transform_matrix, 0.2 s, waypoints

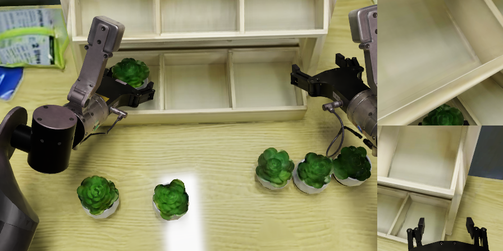R 460 -217 149, 80 15 -58, 17 -99 -2, 71. L 518 101 55, 65 -40 -64, -53 -85 0, 70. Camera 117 36 832, 36 -4 -93, -11 -99 0
right matrix: 0.577 0.171 0.799 0.460 0.084 -0.985 0.150 -0.217 0.813 -0.019 -0.582 0.149; gripper: 0.071
left matrix: 0.545 -0.526 0.653 0.518 -0.339 -0.850 -0.402 0.101 0.767 -0.003 -0.642 0.055; gripper: 0.070

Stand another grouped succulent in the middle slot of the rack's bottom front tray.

left matrix: 0.547 -0.523 0.654 0.490 -0.340 -0.853 -0.397 0.120 0.765 -0.005 -0.644 0.080; gripper: 0.071
